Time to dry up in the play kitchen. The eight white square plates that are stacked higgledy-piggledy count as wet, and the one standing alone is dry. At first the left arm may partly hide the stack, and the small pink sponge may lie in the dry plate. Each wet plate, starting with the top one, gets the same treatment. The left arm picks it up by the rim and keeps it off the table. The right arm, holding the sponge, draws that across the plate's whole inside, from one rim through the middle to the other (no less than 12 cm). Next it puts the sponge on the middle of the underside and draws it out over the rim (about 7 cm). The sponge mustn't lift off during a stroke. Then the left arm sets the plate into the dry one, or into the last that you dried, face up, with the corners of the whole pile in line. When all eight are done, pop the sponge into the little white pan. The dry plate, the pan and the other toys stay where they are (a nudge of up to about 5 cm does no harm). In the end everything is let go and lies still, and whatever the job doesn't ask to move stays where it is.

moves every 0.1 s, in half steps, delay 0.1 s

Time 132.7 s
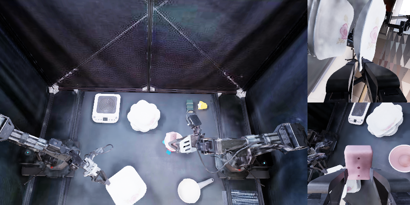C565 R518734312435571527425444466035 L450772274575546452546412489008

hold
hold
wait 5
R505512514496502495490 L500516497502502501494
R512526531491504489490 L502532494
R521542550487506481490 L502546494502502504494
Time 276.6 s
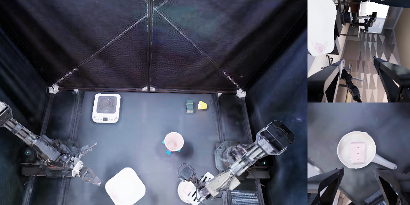C565 R549780266493600505431499427053 L443754274588515454518402501050

hold
hold
hold
hold
hold
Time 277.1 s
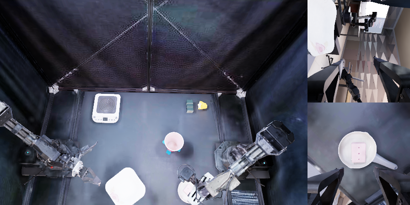C565 R549779266493600505432499427053 L443754274588515454518402501050

hold
hold
hold
hold
hold
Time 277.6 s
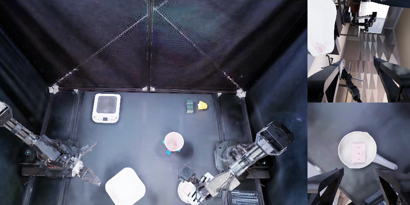C565 R549779266493600505432499427053 L443754274588515454518402501050

hold
hold
hold
hold
hold
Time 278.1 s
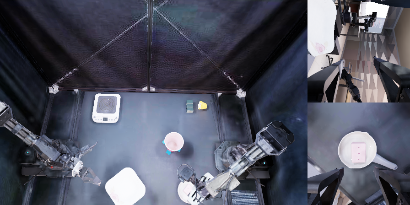C565 R549779266493600505432499427053 L443754274588515454518402501050

done
